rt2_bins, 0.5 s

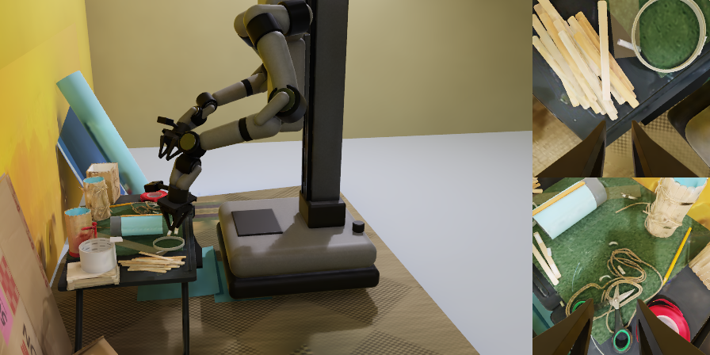R 421 -178 179, 55 53 -65, 70 -71 1, 34. L 401 263 111, 16 -14 -98, -66 -75 0, 20. Base. Camera 393 1824 820, -15 -93 -34, -99 16 0

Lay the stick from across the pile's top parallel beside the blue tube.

0 128 128 128 128 128 128 160 128 128 128 128 128 128 195 138 128 127
